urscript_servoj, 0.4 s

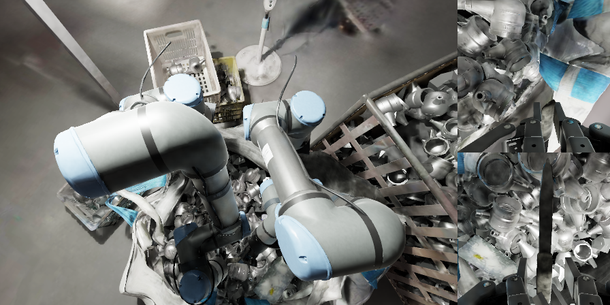R joints -61 -129 -113 -24 104 105, 528 23 605, -7 25 -97, -97 -24 0, 39. L joints -72 -148 -140 52 58 -85, 510 79 592, 61 -36 -70, 78 17 60, 15. Camera 368 6 1542, -28 -5 -96, -16 99 0
servoj([-1.0596, -2.2457, -1.9711, -0.4261, 1.8184, 1.8321]) # right
rq_move(140) # right
servoj([-1.2537, -2.5806, -2.4505, 0.9029, 1.0044, -1.4776]) # left
rq_move(211) # left

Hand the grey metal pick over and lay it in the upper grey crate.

servoj([-1.0522, -2.2826, -1.9675, -0.3905, 1.8172, 1.8504]) # right
rq_move(255) # right
rq_move(255) # left
